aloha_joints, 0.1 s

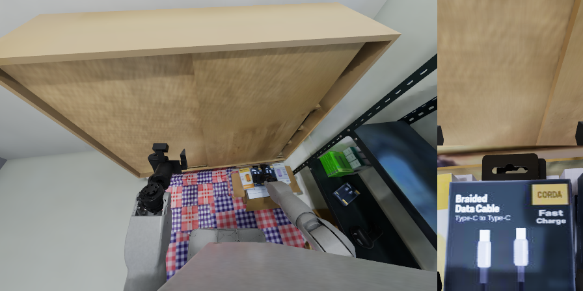R joints -11 -17 28 41 -31 -14 2, 538 -260 -119, 53 11 -84, 8 -99 -8, 90. L joints -27 4 4 -138 5 41 0, 446 245 432, 94 -1 -35, -1 -100 0, 89. Torso joints -444. Base. Camera 160 58 932, 53 0 -85, 0 -100 0
[-0.478, 0.071, 0.067, -2.405, 0.092, 0.720, 0.006, 0.99, -0.195, -0.292, 0.491, 0.714, -0.549, -0.249, 0.040, 1.00, -0.444, 0.000, 0.000, 0.000]

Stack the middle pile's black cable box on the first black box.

[-0.478, 0.071, 0.067, -2.405, 0.092, 0.720, 0.006, 0.99, -0.198, -0.288, 0.492, 0.709, -0.548, -0.247, 0.040, 1.00, -0.444, 0.000, 0.000, 0.000]
